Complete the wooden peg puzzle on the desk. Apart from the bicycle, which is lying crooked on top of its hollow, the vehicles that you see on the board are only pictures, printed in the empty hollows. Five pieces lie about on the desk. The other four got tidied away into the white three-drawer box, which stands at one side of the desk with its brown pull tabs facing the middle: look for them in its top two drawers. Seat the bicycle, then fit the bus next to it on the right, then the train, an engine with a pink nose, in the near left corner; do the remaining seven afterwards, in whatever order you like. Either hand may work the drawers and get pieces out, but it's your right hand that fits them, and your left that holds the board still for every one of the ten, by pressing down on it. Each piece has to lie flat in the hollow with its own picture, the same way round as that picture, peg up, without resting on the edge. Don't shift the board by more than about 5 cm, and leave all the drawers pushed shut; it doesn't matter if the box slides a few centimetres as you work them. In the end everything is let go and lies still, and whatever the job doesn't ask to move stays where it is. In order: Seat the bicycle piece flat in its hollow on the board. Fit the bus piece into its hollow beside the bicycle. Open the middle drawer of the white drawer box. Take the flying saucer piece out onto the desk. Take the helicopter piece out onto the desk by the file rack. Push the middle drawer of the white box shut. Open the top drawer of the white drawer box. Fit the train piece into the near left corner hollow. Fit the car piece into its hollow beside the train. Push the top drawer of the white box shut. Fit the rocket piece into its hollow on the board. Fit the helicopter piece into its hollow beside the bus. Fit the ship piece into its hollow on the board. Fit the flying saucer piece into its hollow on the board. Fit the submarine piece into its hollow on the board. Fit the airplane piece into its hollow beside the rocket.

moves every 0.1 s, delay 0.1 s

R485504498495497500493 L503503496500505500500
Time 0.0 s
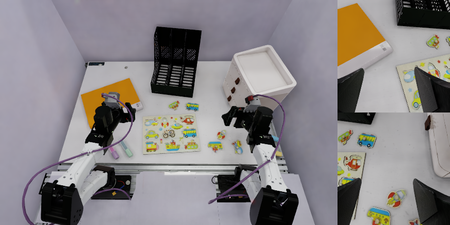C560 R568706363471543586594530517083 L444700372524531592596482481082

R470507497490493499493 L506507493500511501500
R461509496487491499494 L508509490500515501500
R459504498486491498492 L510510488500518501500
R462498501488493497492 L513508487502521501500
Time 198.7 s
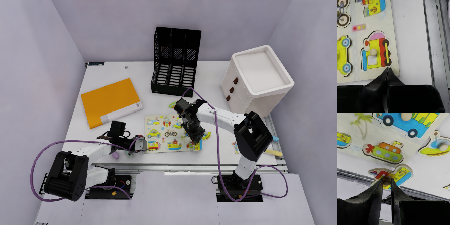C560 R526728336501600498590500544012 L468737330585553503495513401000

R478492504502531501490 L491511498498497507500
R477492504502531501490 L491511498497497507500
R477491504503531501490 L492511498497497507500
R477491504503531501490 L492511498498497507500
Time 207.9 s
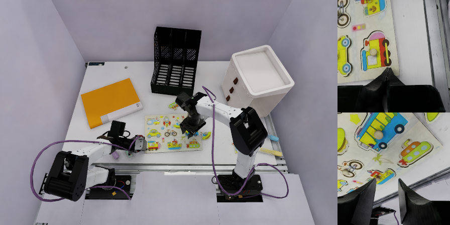C560 R519728347503600497570496429034 L468737330585553503495513401000

R543492512504478502495 L492510497497498506500
R542493515504477503500 L492510497497498506500
R539494515504478503500 L492510497497498506500
R535495513505480503500 L492510497497498506500
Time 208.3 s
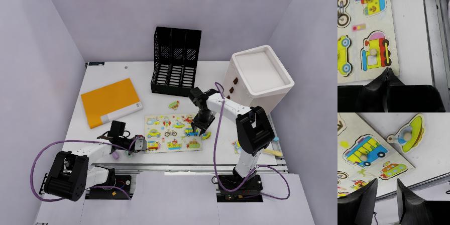C560 R531728349503600495580495440030 L468737330585553503495513401000

R527494510505482503500 L492510497497498506500
R518499507505486503500 L492510497497498506500
R510501506505490503500 L492510497497498506500
R506504505505493502500 L492510497497498506500
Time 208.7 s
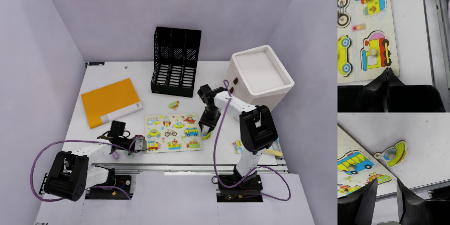C560 R541730352502600496589496454030 L468737330585553503495513401000

R504504505505495502500 L492510497497498506500
R503504506504496502500 L492510497497498506500
R504504506504498502500 L492510497497498506500
R504505506504498502500 L492510497497498506500
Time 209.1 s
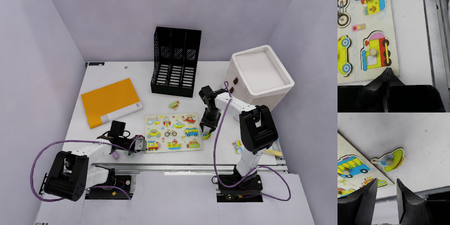C560 R542732352502600497591497459030 L468737330585553503495513401000

R504507504503498502500 L492510497497498506500
R503505503502499501500 L492510497497498506500
R501503503 L492510497497498506500
R500501503 L492510497497498506500
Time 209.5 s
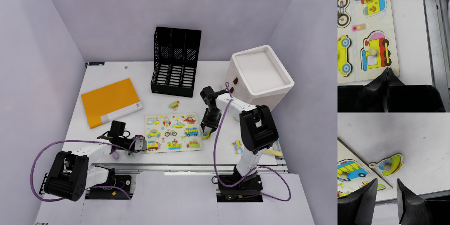C560 R544734353501600498592498461030 L468737330585553503495513401000

R500501503 L492510497497498506500
R501501502 L492510497497498506500
R501500502 L492510497497498506500
L492510497497498506500
L492510497497498506500
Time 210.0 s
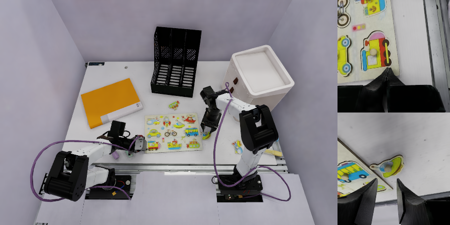C560 R544734354501600499592499461030 L468737330585553503495513401000

L492510497497498506500
L492510497497498506500
L492510497497498506500
L492510497497498506500
R500504501 L492510497497498506500
R502510501 L492510497497498506500
R502513501 L492510497497498506500
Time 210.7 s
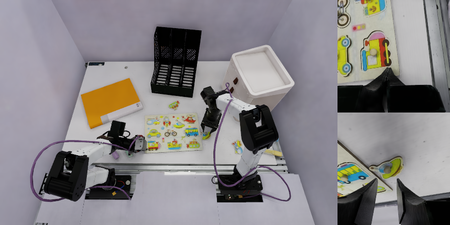C560 R544735354501600499592499461030 L468737330585553503495513401000

R501515501 L492510497497498506500
R499513503 L492510497497498506500
R498512502 L492510497497498506500
R498509502 L492510497497498506500
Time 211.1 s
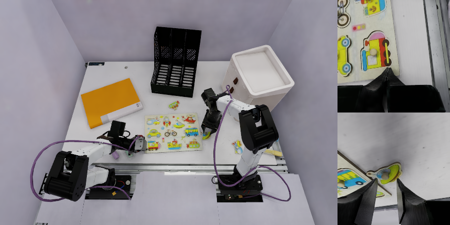C560 R545738354500600500592500460030 L468737330585553503495513401000

R499507500 L492510497497498506500
R499505500 L492510497497498506500
R499505499 L492510497497498506500
R499505499499499500495 L492510497497498506500
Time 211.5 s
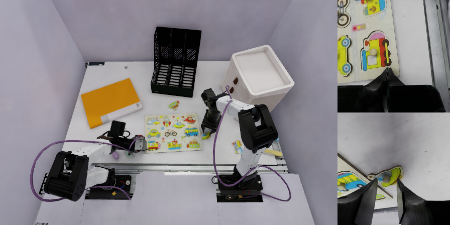C560 R544739354500600501592500460030 L468737330585553503495513401000

R500505499499499500495 L492510497497498506500
R500504498 L492510497497498506500
R500503499 L492510497497498506500
L492510497497498506500
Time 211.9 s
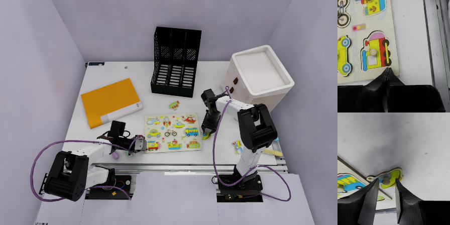C560 R545740354500600500592500461025 L468737330585553503495513401000

L492510497497498506500
L492510497497498506500
L492510497497498506500
L492510497497498506500
L492510497497498506500
L492510498497498506500
R499500500500501500475 L492510497497498506500
R499500500500500500475 L492510497497498506500
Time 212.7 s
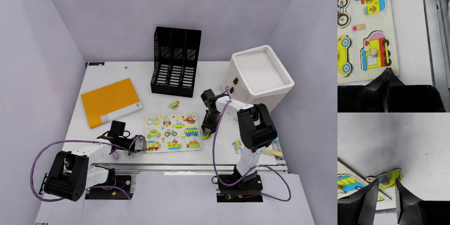C560 R544740354500600500592500461020 L468737330585553503495513401000

R500500500500501500485 L492510497497498506500
R500500500500501500489 L492510497497498506500
R500500500500501500489 L492510497497498506500
R500500500500501500489 L492510497497498506500
R500486500 L492510497497498506500
R500473500 L492510497497498506500
R490460504500506500490 L492510497497498506500
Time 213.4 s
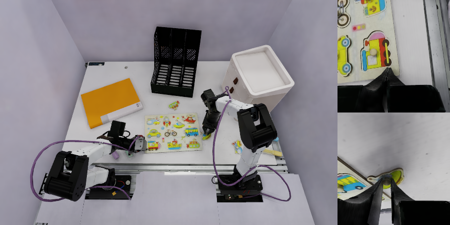C560 R544740354500600500592500461012 L468737330585553503495513401000

R480448510501511501490 L492510497497498506500
R467453516503518501490 L492510497497498506500
R459466514502523501490 L492510497497498506500
R467481505499520500490 L492510497497498506500
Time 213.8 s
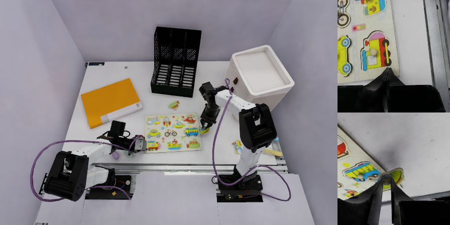C560 R541731358499600501589501454012 L468737330585553503495513401000

R467491505497523499490 L492510497497498506500
R466493509497526499490 L492510497497498506500
R470491510499521500490 L492510497497497506500
R464489512500522500490 L492510497497498506500
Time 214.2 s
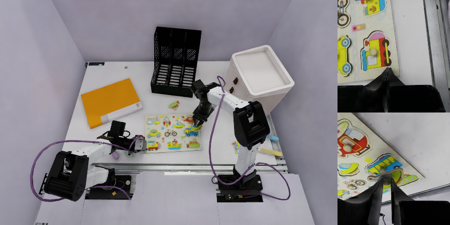C560 R529728362500600500577500436012 L468737330585553503495513401000

R463488513500525500490 L492510497497498506500
R468489512500521500490 L492510497497498506500
R467492511500522500490 L492510497497498506500
R470494508499522500490 L492510497497498506500
